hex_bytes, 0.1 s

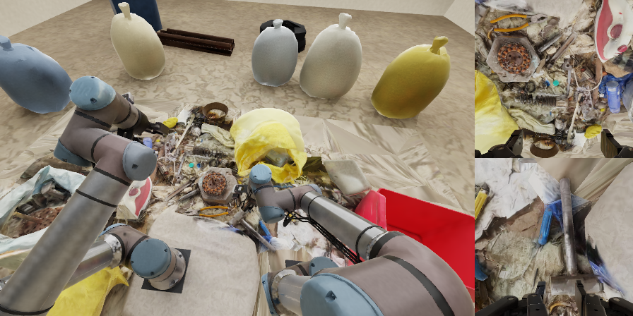R 88 871 389, -2 100 4, -74 1 -67, 36. L -302 518 520, 4 87 49, -100 0 9, 88. Camera 1051, 2 78 62, 100 -2 0

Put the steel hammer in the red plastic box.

7E58298347FB8107DF965800800800800800800000
